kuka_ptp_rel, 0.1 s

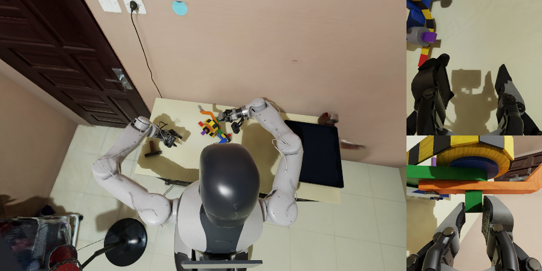R joints 8 -66 -33 -48 -82 -7 -70, 519 -39 172, -12 92 -37, 38 38 84, 20. L joints -3 -31 20 -80 104 -35 62, 396 221 111, -14 -76 -63, -73 51 -45, 54. Camera 26 56 1227, 34 1 -94, -1 -100 -1

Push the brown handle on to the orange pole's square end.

R: PTP_REL {A1 1.32, A2 3.64, A3 -0.01, A4 -6.23, A5 1.10, A6 0.15, A7 6.23}
R: GRIP(0.0)
L: PTP_REL {A1 -1.66, A2 -0.36, A3 1.31, A4 0.95, A5 3.92, A6 0.00, A7 2.29}
L: GRIP(50.3)
